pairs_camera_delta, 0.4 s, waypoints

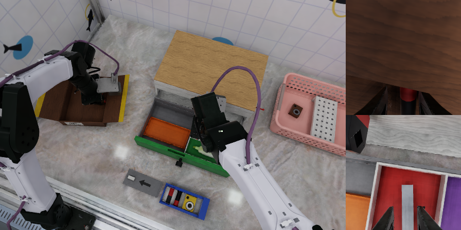R 107 32 697, 6 -8 99, 98 18 -4, 21. L -266 -58 818, 10 35 93, 21 91 -36, 28. Camera 753, 0 -38 -92

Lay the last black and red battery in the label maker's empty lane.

R: position x=+0 y=-11 z=-22 rotation rx=+3.0 ry=-0.9 rz=+0.4 grip=-1 | L: position x=+0 y=+4 z=-1 rotation rx=-0.7 ry=-0.2 rz=-0.2 grip=+1
